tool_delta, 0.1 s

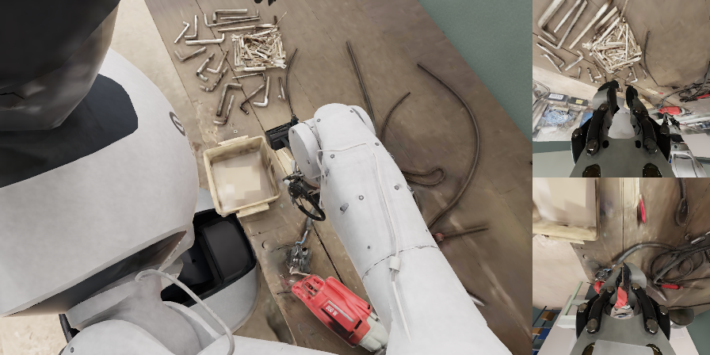R 91 669 198, -1 100 0, 91 1 42, 2. L 5 602 644, -6 98 -18, 90 -3 -43, 12. Camera 775, 0 94 33, 100 0 0

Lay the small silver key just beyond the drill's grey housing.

R481513500499500502498 L500500500500500500500
